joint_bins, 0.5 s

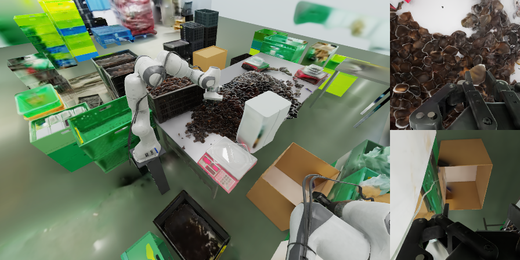R joints 3 -63 9 -160 5 125 7, 345 -440 399, 48 2 -88, 0 100 2, 87. L joints -25 8 19 -119 -9 121 -46, 538 425 209, -10 -8 -99, -68 73 2, 26. Camera -131 -254 994, 40 54 -74, 80 -60 0

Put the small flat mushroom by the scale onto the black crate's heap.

128 128 128 128 128 128 128 254 151 116 146 156 138 85 160 78
